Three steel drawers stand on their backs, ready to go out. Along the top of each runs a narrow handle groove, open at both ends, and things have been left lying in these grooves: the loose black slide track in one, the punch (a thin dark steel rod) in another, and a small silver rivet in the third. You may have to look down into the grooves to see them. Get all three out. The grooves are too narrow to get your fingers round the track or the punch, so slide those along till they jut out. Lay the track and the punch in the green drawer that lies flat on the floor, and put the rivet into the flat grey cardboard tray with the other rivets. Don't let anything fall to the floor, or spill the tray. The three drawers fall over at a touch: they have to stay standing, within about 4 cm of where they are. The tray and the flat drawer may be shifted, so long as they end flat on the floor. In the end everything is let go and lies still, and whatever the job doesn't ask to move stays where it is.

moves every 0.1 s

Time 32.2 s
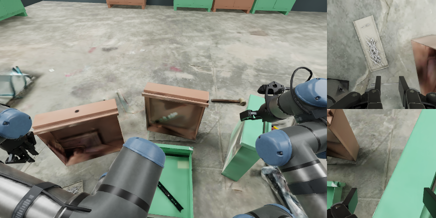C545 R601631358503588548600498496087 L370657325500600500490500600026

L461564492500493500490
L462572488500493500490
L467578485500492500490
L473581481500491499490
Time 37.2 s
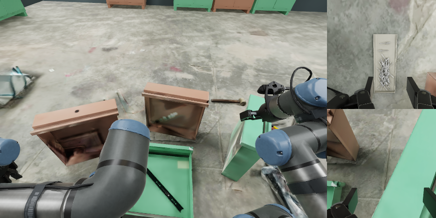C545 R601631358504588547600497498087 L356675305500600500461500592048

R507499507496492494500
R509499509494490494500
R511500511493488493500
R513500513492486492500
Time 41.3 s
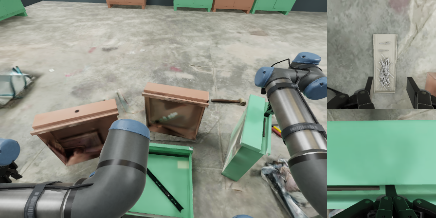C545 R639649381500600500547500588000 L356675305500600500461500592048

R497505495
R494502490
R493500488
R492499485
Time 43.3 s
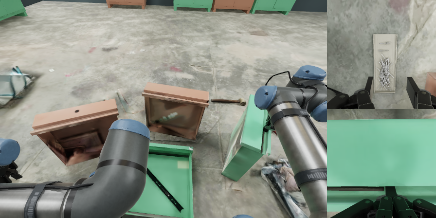C545 R626650357500600500547500588000 L356675305500600500461500592048

R492500485
R493500485
R492499486
R492499485
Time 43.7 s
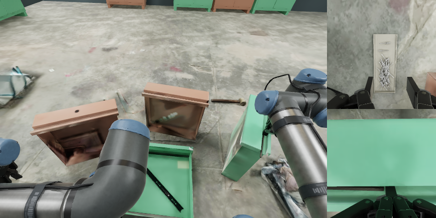C545 R623650352500600500547500588000 L356675305500600500461500592048

R492500486
R495500490
R497500494
R498499495
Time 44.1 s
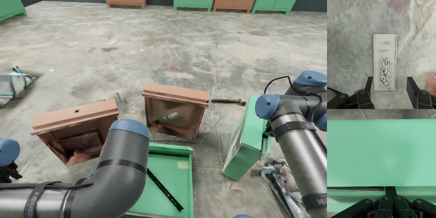C545 R621650349500600500547500588000 L356675305500600500461500592048

R498493496
R499486499
R499472500500500500536
R499464500500500500536
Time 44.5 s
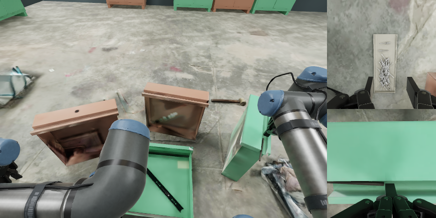C545 R621644348500600500547500588007 L356675305500600500461500592048

R499473499500500500535
R500488500500500500522
R500500500500500500509
hold
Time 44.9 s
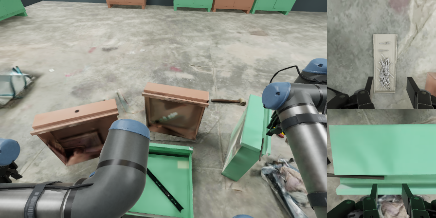C545 R621639348500600500547500588036 L356675305500600500461500592048

hold
R499500500
R498500498500502500500
R497499496500506500500
R496499494500510500500
R495500492500513500500
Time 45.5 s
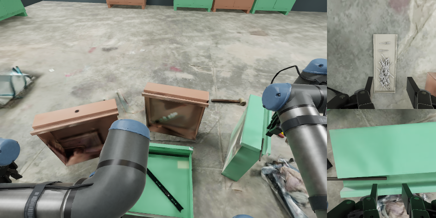C545 R620639347500600500554500584036 L356675305500600500461500592048

R494500491500515500500
R494500489500518500500
R493500488500520500500
R492501486500522500500
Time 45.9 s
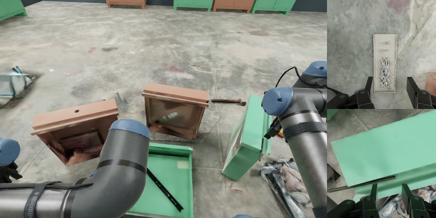C545 R617639343500600500572500569036 L356675305500600500461500592048

R492501486500524500500
R492501485499525500500
R492501484499526500500
R492501484500527500500
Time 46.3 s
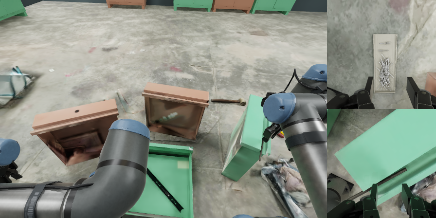C545 R614639338500600500590500543036 L356675305500600500461500592048

R492501484500528500500
R492502484500528500500
R492502484500527500500
R493503484500526500500
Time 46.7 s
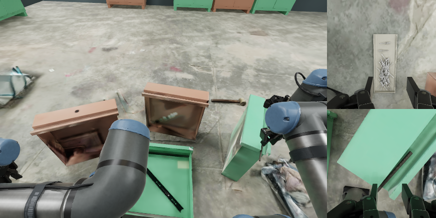C545 R611640332500600500600500510036 L356675305500600500461500592048

R494503485500526500500
R494503485500525500500
R494503486500524500500
R495503487500521500500
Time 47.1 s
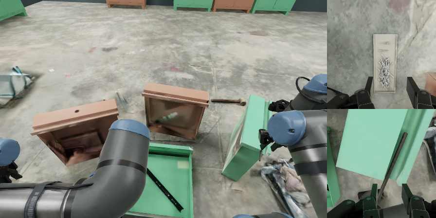C545 R609641327500600500598500479036 L356675305500600500461500592048

R496503489500520500500
R497503490500517500500
R497502491500515500500
R498502493500512500500
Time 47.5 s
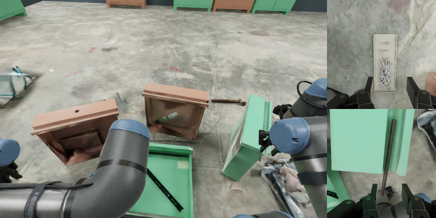C545 R608642324500600500591500459036 L356675305500600500461500592048

R498501495500509500500
R500501497500506500500
R500501498
hold
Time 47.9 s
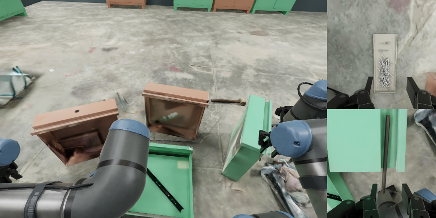C545 R608642323500600500588500453036 L356675305500600500461500592048

hold
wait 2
R499505501
R498510503500502500500
R498514504
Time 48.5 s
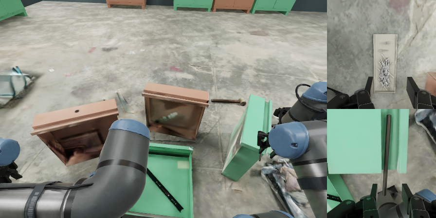C545 R607644324500600500587500452036 L356675305500600500461500592048

R498514504500503500500
R498514504500503500500
R498514504500504500500
R499513502
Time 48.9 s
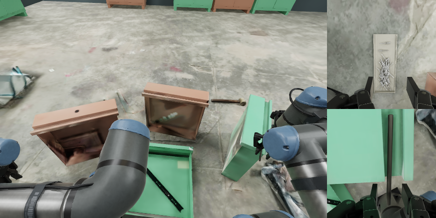C545 R607649325500600500585500448036 L356675305500600500461500592048

R500512501
R500507500500500500464
R500503500500500500464
R500500500500500500465
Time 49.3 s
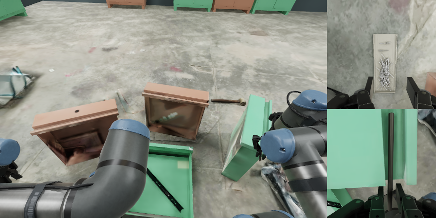C545 R606652325500600500585500448013 L356675305500600500461500592048

R500500500500500500481
R500500500500500500493
R500500500500500500493
R500500500500500500493
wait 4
R500493500
R500485500
R500466500
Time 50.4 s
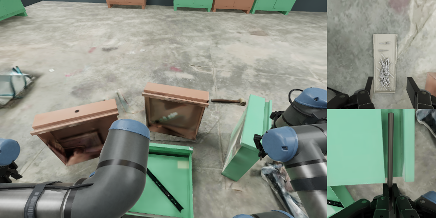C545 R607648325500600500585500448007 L356675305500600500461500592048

R500454500
R500464500
R500485500
hold
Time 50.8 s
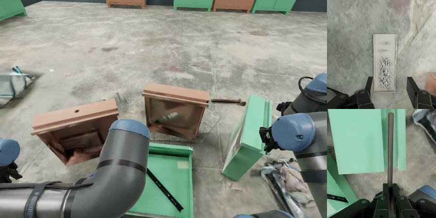C545 R607638325500600500585500448007 L356675305500600500461500592048

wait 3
R496500504500497500493
R484501514500489499493
R466502527500477499493
R446503537500466499493
R428505541501457500493
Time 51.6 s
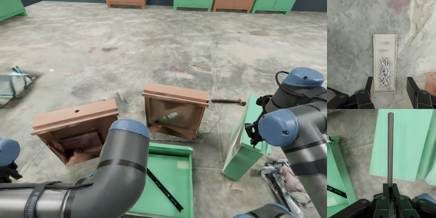C545 R593639335501600500597499476007 L356675305500600500461500592048

R412507537501452499493
R401508529501449499493
R396509518501450499493
R399509506501453499493
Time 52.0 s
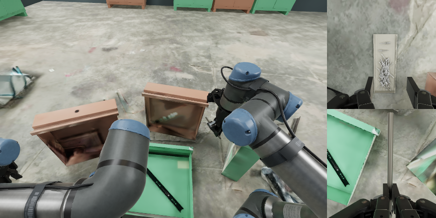C545 R558642346501600502593498537007 L356675305500600500461500592048

R410508496501459500493
R428506491501468499493
R455504492501480500493
R479502496500491500493
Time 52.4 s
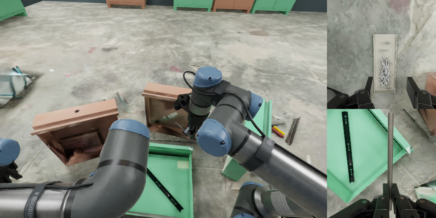C545 R535645344501600504573497568007 L356675305500600500461500592048

R495500499
hold
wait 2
R497503501
R489515504
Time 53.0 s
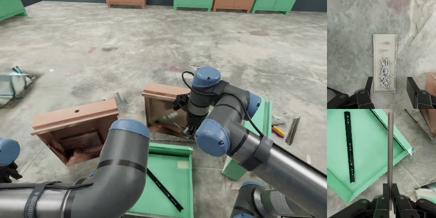C545 R534645344500600503572498569007 L356675305500600500461500592048

R478533507
R469552509
R463567508
R461580505
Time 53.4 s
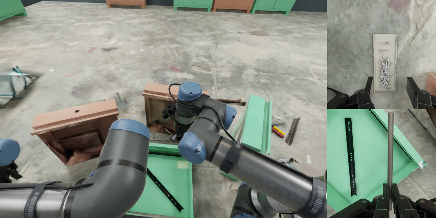C545 R524661347500600503572498569007 L356675305500600500461500592048

R463589500
R469595494
R477596489
R486593483
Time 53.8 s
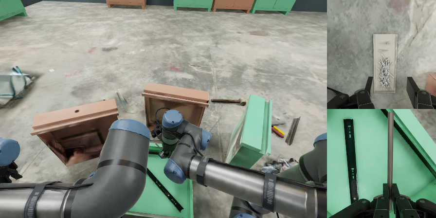C545 R512698346500600503572498569007 L356675305500600500461500592048

R495586480
R502577478
R507565479
R509553480
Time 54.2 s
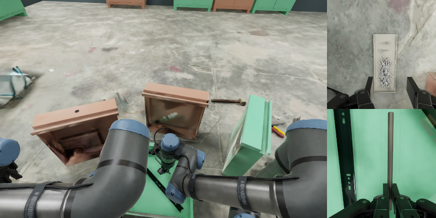C545 R512725338500600503572498569007 L356675305500600500461500592048

R510538484
R507524490
R504510496
R501503499
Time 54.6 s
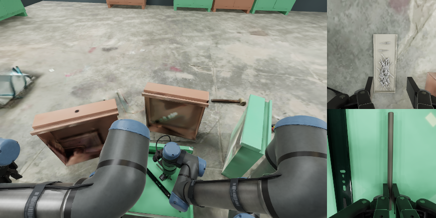C545 R514733335500600503572498569007 L356675305500600500461500592048

hold
hold
hold
R501500500500500500518
R500500500500500500518
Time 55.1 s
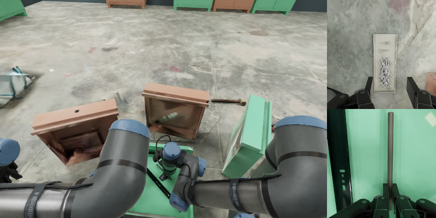C545 R514733335500600503572498569012 L356675305500600500461500592048

R500500500500500500518
R500500500500500500508
hold
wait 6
R500483500
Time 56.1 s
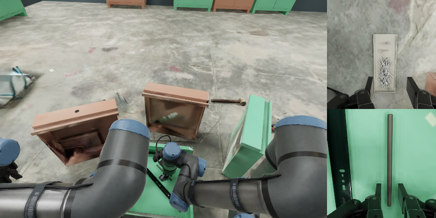C545 R514733335500600503572498569025 L356675305500600500461500592048

R500466500
R499449501
R499447500
R499444500
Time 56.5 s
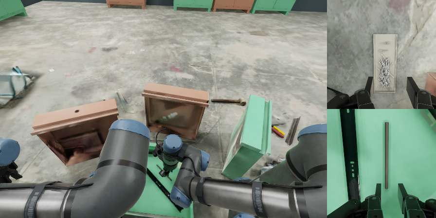C545 R514716335501600503572498569025 L356675305500600500461500592048

R500444500
R499444500
R499444500
R499444500
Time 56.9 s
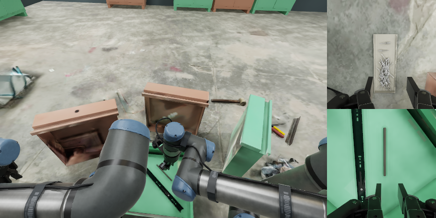C545 R514696335501600503572498569025 L356675305500600500461500592048

R500443500
R500444500
R500444500
R500464500
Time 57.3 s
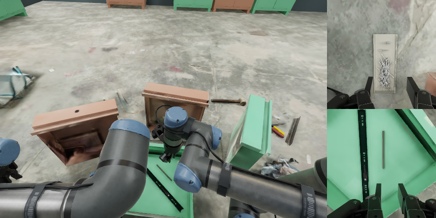C545 R514676335500600503572498569025 L356675305500600500461500592048

R500484500
hold
hold
hold
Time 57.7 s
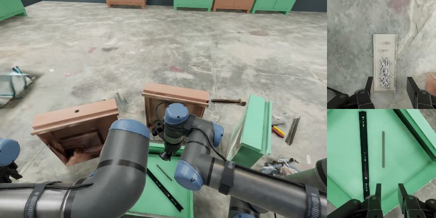C545 R514674335500600503572498569025 L356675305500600500461500592048

hold
hold
hold
hold
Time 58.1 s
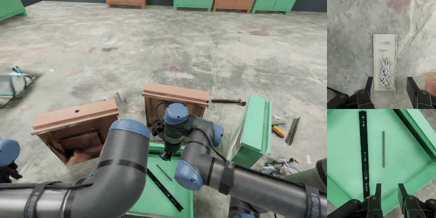C545 R514674335500600503572498569025 L356675305500600500461500592048

hold
hold
hold
hold
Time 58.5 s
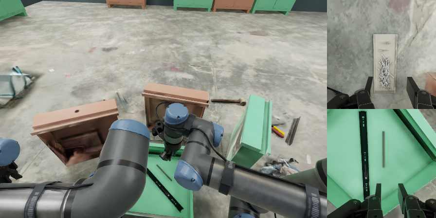C545 R514674335500600503572498569025 L356675305500600500461500592048

done
